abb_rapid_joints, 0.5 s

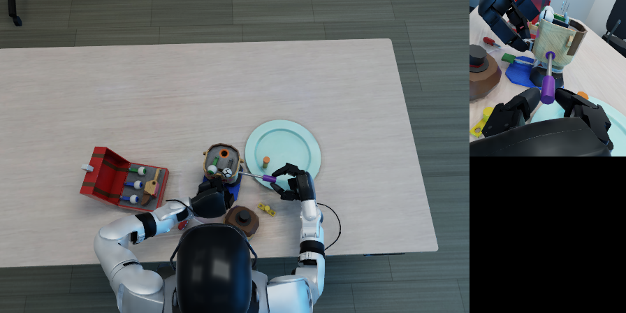R joints -15 -26 -7 28 -1 -19 7, 310 -155 83, 26 92 -31, 94 -17 29, 17, tips -9 71 129, -9 93 127, -47 40 57. L joints -55 41 -85 7 91 21 34, 291 7 75, 77 -16 -62, -21 -98 0, 23, tips 3 68 122, 2 99 128, 45 46 56. Camera 28 -32 1064, 34 -1 -94, -1 -100 1
T_ROB_R: MoveAbsJ [-14.9,-25.7,-7.4,27.8,-0.8,-19.0,7.2], vmax, fine, tool0;
T_ROB_R: g_MoveTo 16.6;
T_ROB_R: Set_thumb [-8.5,70.8,128.5];
T_ROB_R: Set_index [-8.7,93.3,127.4];
T_ROB_R: Set_middle [-47.2,40.4,57.1];
T_ROB_L: MoveAbsJ [-55.4,40.8,-85.5,7.0,91.2,21.2,33.6], vmax, fine, tool0;
T_ROB_L: g_MoveTo 22.9;
T_ROB_L: Set_thumb [2.7,67.9,122.5];
T_ROB_L: Set_index [2.2,98.8,128.0];
T_ROB_L: Set_middle [45.0,46.3,56.4];

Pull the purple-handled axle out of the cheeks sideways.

T_ROB_R: MoveAbsJ [-14.8,-25.8,-7.6,27.9,-0.6,-19.4,7.3], vmax, fine, tool0;
T_ROB_R: g_MoveTo 0.0;
T_ROB_R: Set_thumb [-8.5,70.9,128.5];
T_ROB_R: Set_index [-8.7,93.4,127.4];
T_ROB_L: g_MoveTo 0.0;
T_ROB_L: Set_thumb [2.8,67.6,122.5];
T_ROB_L: Set_index [2.4,99.5,128.2];
